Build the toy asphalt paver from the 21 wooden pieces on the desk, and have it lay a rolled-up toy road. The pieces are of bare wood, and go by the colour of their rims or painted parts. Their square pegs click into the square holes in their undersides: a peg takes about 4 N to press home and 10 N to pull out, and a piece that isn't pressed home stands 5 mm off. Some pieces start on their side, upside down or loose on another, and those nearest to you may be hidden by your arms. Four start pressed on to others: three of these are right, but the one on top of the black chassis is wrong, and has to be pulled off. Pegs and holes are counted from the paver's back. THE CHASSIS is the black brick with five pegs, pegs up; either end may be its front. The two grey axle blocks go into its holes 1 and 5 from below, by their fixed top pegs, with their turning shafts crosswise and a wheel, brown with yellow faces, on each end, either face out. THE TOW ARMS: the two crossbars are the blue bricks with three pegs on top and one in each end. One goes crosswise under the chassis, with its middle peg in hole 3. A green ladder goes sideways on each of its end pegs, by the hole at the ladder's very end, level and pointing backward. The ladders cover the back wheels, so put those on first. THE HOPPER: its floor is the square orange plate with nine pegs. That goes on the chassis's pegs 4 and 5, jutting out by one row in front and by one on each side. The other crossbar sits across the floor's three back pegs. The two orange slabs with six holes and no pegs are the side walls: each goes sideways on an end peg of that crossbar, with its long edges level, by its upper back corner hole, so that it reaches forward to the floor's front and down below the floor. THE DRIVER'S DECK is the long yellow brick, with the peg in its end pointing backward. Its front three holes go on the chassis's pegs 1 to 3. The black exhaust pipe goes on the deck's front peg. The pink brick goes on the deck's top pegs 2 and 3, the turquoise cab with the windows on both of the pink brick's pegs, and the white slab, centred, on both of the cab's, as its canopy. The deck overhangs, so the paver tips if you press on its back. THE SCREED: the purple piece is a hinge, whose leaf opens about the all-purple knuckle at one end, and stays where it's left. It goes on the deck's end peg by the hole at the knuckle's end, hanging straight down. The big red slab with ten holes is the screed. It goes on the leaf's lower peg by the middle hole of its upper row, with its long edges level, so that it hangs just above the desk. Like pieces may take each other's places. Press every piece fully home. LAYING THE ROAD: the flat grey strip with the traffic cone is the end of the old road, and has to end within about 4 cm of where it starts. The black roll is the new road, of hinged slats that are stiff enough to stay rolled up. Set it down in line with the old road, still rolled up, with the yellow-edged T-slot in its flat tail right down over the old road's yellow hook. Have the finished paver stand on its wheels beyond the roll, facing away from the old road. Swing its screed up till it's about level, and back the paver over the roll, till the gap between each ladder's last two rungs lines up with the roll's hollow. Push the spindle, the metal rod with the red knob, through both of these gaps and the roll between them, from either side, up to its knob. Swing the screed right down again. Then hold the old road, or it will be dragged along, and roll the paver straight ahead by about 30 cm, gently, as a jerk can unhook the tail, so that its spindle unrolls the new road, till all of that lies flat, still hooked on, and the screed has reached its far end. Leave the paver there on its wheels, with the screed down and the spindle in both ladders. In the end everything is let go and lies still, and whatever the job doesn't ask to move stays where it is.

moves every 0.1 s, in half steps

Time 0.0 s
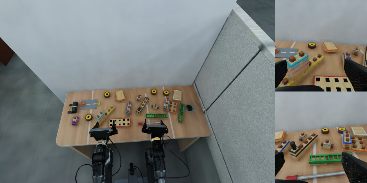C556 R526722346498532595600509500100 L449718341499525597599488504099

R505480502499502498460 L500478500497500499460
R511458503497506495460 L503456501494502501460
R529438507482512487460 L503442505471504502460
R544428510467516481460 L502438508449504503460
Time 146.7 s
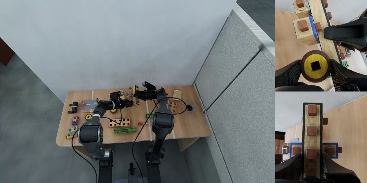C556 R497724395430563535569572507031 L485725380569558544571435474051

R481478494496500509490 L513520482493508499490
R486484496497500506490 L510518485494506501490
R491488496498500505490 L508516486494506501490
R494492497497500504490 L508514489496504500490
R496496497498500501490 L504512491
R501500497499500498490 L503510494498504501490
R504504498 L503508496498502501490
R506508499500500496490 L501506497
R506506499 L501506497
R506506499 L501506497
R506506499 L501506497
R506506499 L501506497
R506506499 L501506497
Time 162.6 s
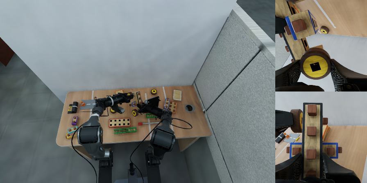C556 R503721376431542559573543553031 L487712386573542554432549554051

hold
hold
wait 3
R485494490501492502490 L508506502
R470488478505484504490 L519512506498502501490
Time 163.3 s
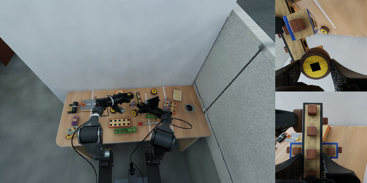C556 R503721376431542559572543554031 L487712387573542554432549554051

R458480468507476508490 L521514505
R444474455507466510490 L521516500497504499490
R448474458509468509490 L515510499
R448474458509470509490 L514510497
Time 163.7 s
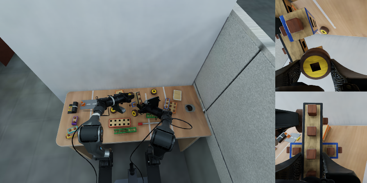C556 R503721376431542559572544554031 L488713387573543554431548554051

R446474459509468509490 L512510498496504497490
R446474459509468509490 L512510498
R477488483505486504490 L506504499499502498490
R508500507500504500490 L499496503501500497490
R506500506
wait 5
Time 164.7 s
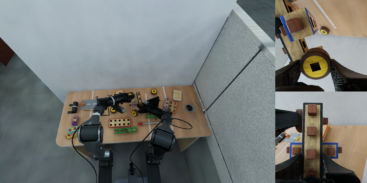C556 R503721376431542559572543554031 L489713387573542554432549554051

hold
hold
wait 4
L499500498500500500523
L499500498500500500523
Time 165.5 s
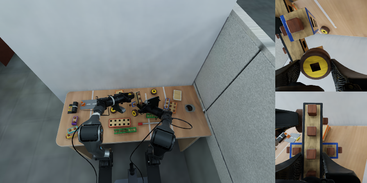C556 R503721376430542558572544554031 L489713387573542554432549555062

L500500500500498500519
hold
R504502503
R504502503
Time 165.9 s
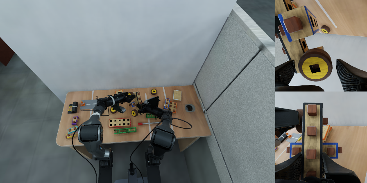C556 R503721376430541558571544555031 L489712388573541554432550554072

R504502503
R504502503
R504502503
L482492484
L464482472
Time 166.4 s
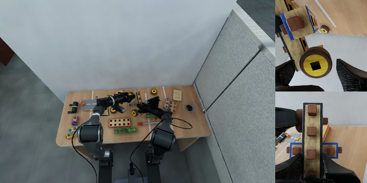C556 R503721376430542559572544554031 L488712388573541554432549554072

L468488445510520518500
L481500424518540533500
R525492496500506496490 L495508437515536528500
R548484492499512489490 L500508459507524517500
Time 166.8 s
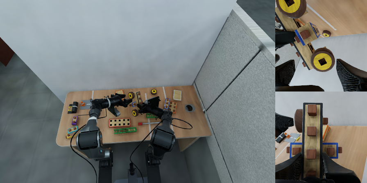C556 R505720376432543560573543553031 L484710379574546548435535567072

R592470484498522480490 L521524459517538527500
R622460477496530475490 L542540443533560544500
R640454472494532472490 L553552430548582556500
R642454468493532470490 L552556424553592560500
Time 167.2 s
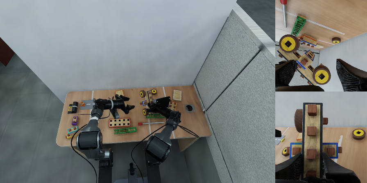C556 R522714374447550568585534541031 L488714373576554537449513585072

R618462470493526474490 L543556424556596556500
R594472476494522481490 L535554426554598553500
R553486485496512489490 L526550431555602547500
R525494491497506495490 L521550434554602546500
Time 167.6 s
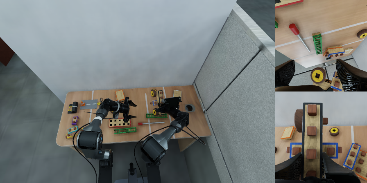C556 R539709370463558573593524528031 L496723360570570514509472596072

R506498494 L511550437552604542500
R503498496 L507548442551606540500
R504498498 L501544447551608536500
R504498498 L496542450550610534500
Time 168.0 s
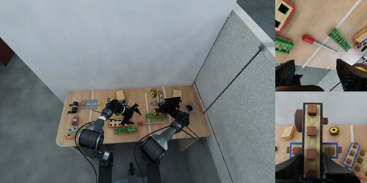C556 R539709370463558572593524528031 L498729352560580500558457569072

L491540455547612532500
L487538459546612530500
L484534466543614529500
L482530471542614527500
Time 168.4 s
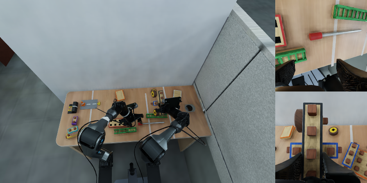C556 R539709370464558573593523528031 L497735344541591490591459501072

L481526478539614526500
L480524484538616527500
L481522490535616527500
L481518494533618528500
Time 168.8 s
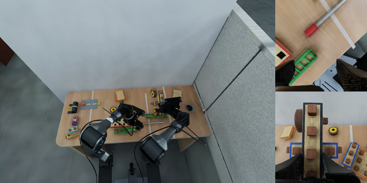C556 R539709370464558573593523528031 L496738341522597490575477438072

L482514501530618527500
L484510504530618527500
L486508508524598523500
L490504510518580520500
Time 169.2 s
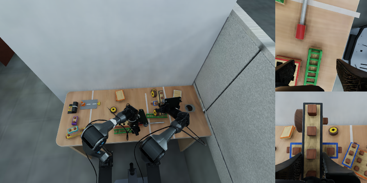C556 R539709370464558573593523528031 L495739340506600497527495404072

L492502511510546515500
L496502509505524509500
L494502506503508505500
L496502505
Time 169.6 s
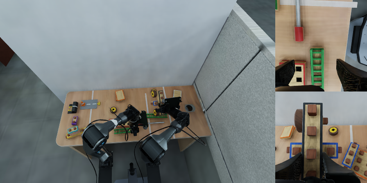C556 R539709370464558573593523528031 L495739340503600499513499401072

L496502505
L496502505
L496502505
L497502504
hold
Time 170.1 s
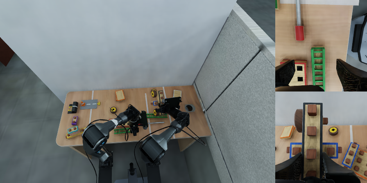C556 R539709370464558573593523528031 L494739341501600500512500401072

hold
hold
hold
L499508498499500503495
L498516496499500503495
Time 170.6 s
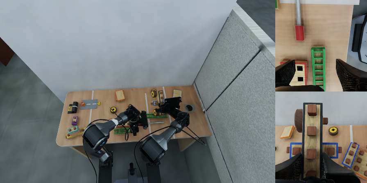C556 R539709370464558573593523528031 L494740341501600500512500401071

L498530496
L497542495499500503500
L497554495
L498556496
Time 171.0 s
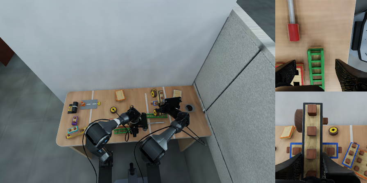C556 R539709370464558573593523528031 L494746340499600498511498401068

L499548498
L500538500
L500524500
L499514498
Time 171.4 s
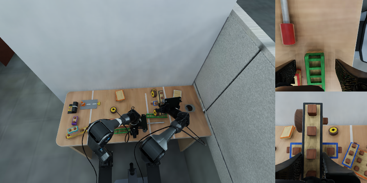C556 R539709370464558573593523528031 L494751340499600498511498401068

L499508498
L498506496
L498506496
L499506498
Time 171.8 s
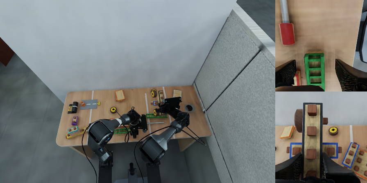C556 R539709370464558573593523528031 L494751340499600498511498401068

L499506498
hold
hold
hold
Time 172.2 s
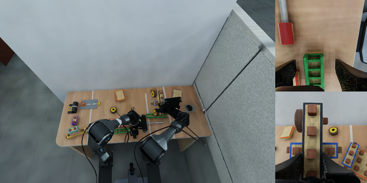C556 R539709370464558573593523528031 L494752340499600499512499401068

hold
L500500500501500502460
L500500500501500502460
L500500500500500500460
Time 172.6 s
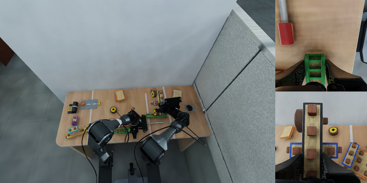C556 R539709370464558573593523528031 L494752340499600499512499401033

L500500500500500500465
L500500500500500500470
L500500500500502500470
L500498500500500500470
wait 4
L500490500
L500480500
